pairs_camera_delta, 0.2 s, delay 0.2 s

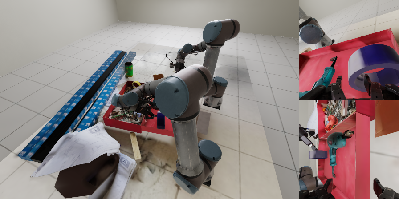R 238 -161 1290, -22 94 -25, 21 29 93, 81. L 51 92 1005, 82 30 48, -6 89 -45, 47. Camera 872, 0 -75 -66

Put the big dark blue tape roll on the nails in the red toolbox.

R: position x=+0 y=+0 z=+0 grip=+1 | L: position x=+11 y=+4 z=+7 rotation rx=+0.0 ry=+0.0 rz=+0.1 grip=+1
